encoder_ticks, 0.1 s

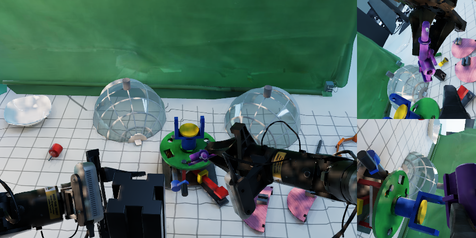R joints 17 77 -34 -70 -40 -44, 298 -71 196, 53 78 -33, 13 31 94, 19. L joints -24 66 -16 54 -51 12, 204 56 204, 44 -89 -13, -65 -22 -73, 28. Camera -228 -36 718, 76 5 -64, 6 -100 0
2239,2925,1661,1254,1598,1550,19,1771,2799,1865,2659,1462,2189,28

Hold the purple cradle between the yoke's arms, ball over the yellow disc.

2286,2935,1705,1234,1529,1551,12,1771,2799,1865,2659,1462,2189,29
